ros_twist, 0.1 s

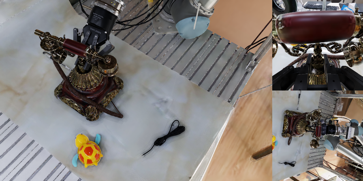R 525 -24 174, 83 11 -55, 13 -99 -1, 26. Camera 767 332 750, -40 -27 -87, -60 80 3

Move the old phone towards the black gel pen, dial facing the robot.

twist: {linear: {x: 0.000, y: 0.000, z: 0.000}, angular: {x: 0.00, y: 0.00, z: 0.00}}
gripper: {position: 0.000}
